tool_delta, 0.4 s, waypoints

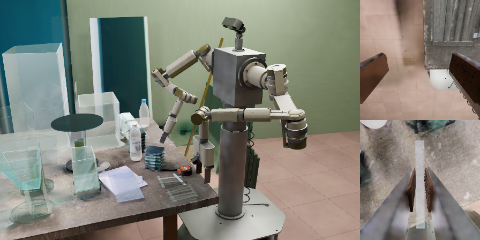R -105 835 1932, -39 92 1, 3 0 100, 11. L 103 774 1393, 1 100 0, -34 0 94, 84. Camera 913, 0 34 94, 100 0 0

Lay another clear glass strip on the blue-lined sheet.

R545390446510501483489 L499502500
